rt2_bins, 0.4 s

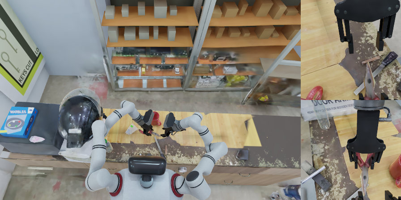R 359 -102 199, 13 49 -86, 97 -26 0, 44. L 378 -15 147, -13 -46 -88, -94 34 -4, 35. Camera -138 -9 1342, 55 0 -83, 2 -100 1

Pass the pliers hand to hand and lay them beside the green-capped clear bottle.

0 128 128 128 128 128 128 70 126 143 114 146 101 71 255
